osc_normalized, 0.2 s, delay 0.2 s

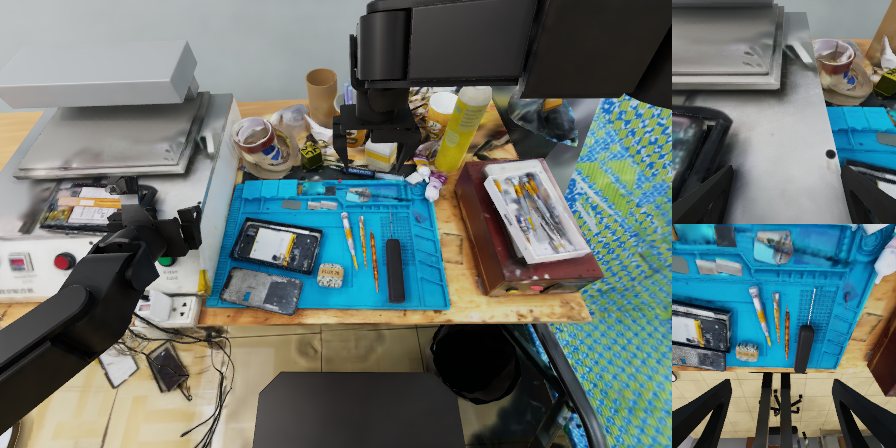R 556 -19 186, -21 0 -98, 3 -100 0, 79. L 507 328 128, 88 3 -47, 3 -100 0, 78. Base. Camera 221 24 561, 51 4 -86, 1 -100 -4

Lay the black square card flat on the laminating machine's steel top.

[0.000, 0.000, 0.000, 0.000, 0.000, 0.000, -0.59, -0.139, 0.007, 0.114, 0.004, -0.001, 0.002, -0.57, 0.000, 0.000, 0.000]
